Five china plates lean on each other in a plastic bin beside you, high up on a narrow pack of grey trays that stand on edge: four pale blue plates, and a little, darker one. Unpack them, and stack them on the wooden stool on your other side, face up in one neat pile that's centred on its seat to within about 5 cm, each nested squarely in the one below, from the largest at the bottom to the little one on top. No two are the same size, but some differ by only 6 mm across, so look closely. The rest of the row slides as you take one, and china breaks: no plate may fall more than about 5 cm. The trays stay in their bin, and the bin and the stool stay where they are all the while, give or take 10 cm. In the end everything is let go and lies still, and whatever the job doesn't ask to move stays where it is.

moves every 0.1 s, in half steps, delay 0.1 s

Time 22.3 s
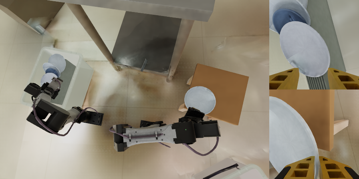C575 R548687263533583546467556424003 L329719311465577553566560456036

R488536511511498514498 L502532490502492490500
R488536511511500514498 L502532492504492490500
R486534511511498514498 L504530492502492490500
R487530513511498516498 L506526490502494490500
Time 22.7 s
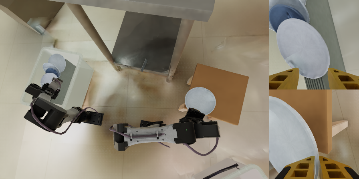C575 R549689263534582546466556424003 L327721311464577553568560457036

R485526513511498514498 L508520490502494490500
R485524515511498514498 L508518492502494492500
R483524515511498514498 L510518492502496492500
R483522515511498514498 L510518492502494492500
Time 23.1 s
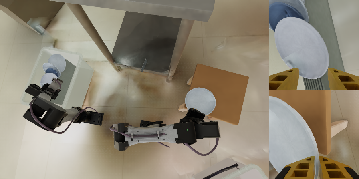C575 R549689263533583546466556424003 L327722311464577553568560458036

R483522515511498514498 L510518492502494492500
R487516513511498512498 L506514494502496492500
R490510508508500508498 L504508496
R494506504504500506498 L502502500
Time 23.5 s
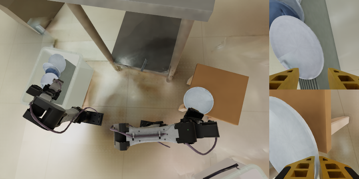C575 R547692264529582549464557426003 L328724310466578552571558460036

R496502502
hold
hold
hold
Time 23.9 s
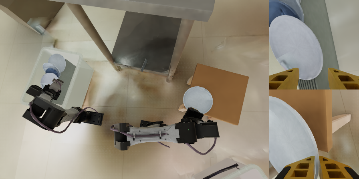C575 R547692265528582550464557426003 L328724310466578553571558460036

R500522500 L492522504500500502500
R500542500498498498498 L484542507500500504500
R500550500 L486556507
R498544500 L490558502496500500500
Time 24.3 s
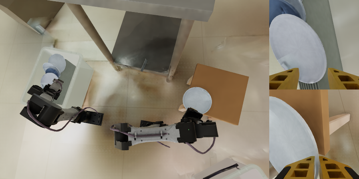C575 R547697265527582550463557427003 L326727312464576554570560461036

R500532500 L486546505
R502526500 L488540503
R502514500 L488534503
R502504500 L486528503
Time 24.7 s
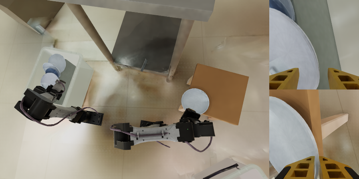C575 R546703265526582550463557427003 L324736313465577554570560461036

R504498500498498494518 L490516502
R504498500498498494518 L490504502
R504498500498498494512 L488496503
L488496503
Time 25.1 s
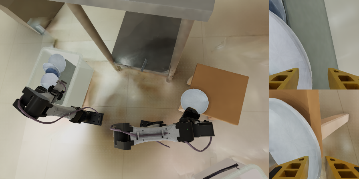C575 R547703265527582550463557427019 L324738313466578553571558460036

L488496503
L488496503
R500504498 L490496502
R500504498 L488494503
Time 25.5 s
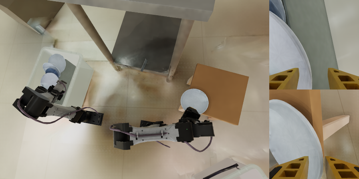C575 R547703265528581551464558427019 L324739313466578553571558460036

R500504498 L488494503500500504464
L492496502500500504464
L496498500500500502488
L508508494
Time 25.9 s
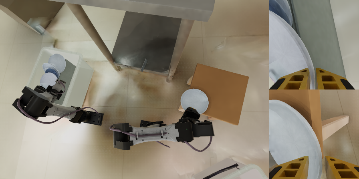C575 R547703265528582550464557426019 L322737314463576554568561461005

L508508496
L508508496
R496490494 L508506496
R493478488 L508506496
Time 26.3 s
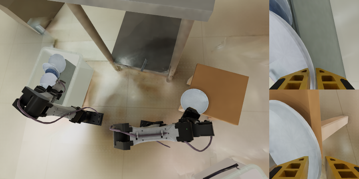C575 R547703264528582549464557426019 L322737314463576554569561461005

R491466486 L508506498
R503450486 L506506498
R509440486504498490500 L506486498502500502496
R507440486504498490500 L506464498506498508496
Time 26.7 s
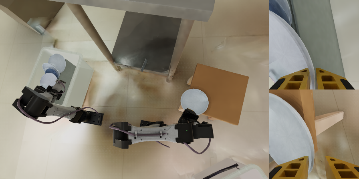C575 R544701262525584548462554425019 L322737313463576553569561461005

R505442488504498492500 L508440498503498512496
R506444490506498492500 L502418500499496516496
R508454496506498492500 L488398503493496520496
R510466500506498492500 L484392507491498522496
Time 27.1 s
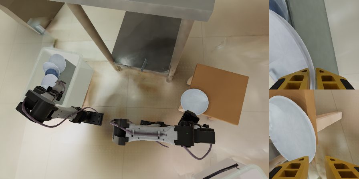C575 R543695259526584547463554425019 L327732309465580548572556458005

R508474504506498492500 L473394513493498524497
R508474504506500494500 L465398518493498526497
R508476502506500496500 L467408518495500526497
R508476502506502496500 L469414515495500524497
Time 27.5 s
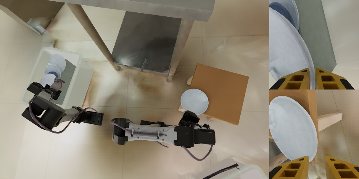C575 R543694259527584548464555424019 L328724308464584539571552453004

R508480502504500496500 L471420515497500524497
R504490504 L469424519501500524497
R502496502 L471426519501502524497
L473426517501502522497
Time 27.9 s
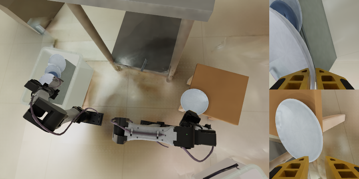C575 R544692260528582549466557425019 L328720307462586534571550451004

L473426519503502522497
L471426519503502522497
L473434521505502522497
L473440521507502522497
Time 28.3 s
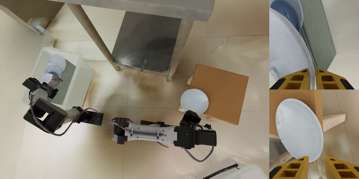C575 R544692260528582550466557425019 L328718307462587531571549449004

L475444521509502520497
L475444521509502520497
L475444521511502520497
L479452517509502516497
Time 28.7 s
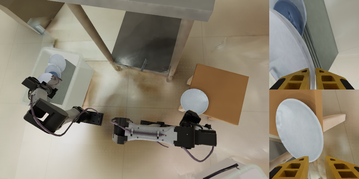C575 R544692260528582550466557425019 L327714308459585532568553449004

L486472511504502510497
L492490506
hold
hold
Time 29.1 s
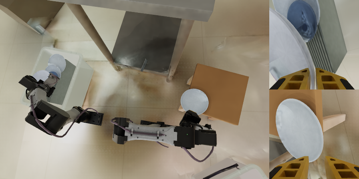C575 R544692260528582550466557425019 L325711310455583534566556450004

hold
hold
R481496517498492502500 L528494507498512500497
R462494536496482504500 L555486513496524500497
R448492547494476504507 L577482514494532500497
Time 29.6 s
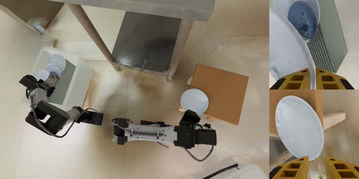C575 R542692261525583550467556424019 L327710310456583535564556447004

R446490547494476504507 L583484514494536502497
R444490543494478504507 L587492512492536500497
R444492539494478504500 L588500508490538498497
R442494535494478504505 L590508502490536496497
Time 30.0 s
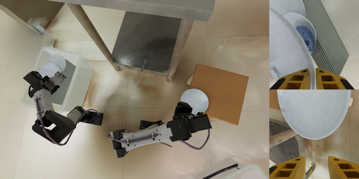C575 R531690272511584553483554418029 L341704315462582542548557433004

R441492533494478504500 L588510500490536496497
R439490531494478504506 L590512500492538496497
R439490529496478504500 L590516496490538496497
R439490525496478504500 L592518492490540496497
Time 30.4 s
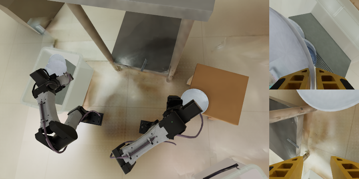C575 R519688278499585553498553415036 L355701317471582549531556423004

R439490525498478504500 L592520490490540494497
R439488523498478502500 L592520488490540494497
R439486523500480502500 L591522486490540494497
R439484521502480502500 L591520482492542492497
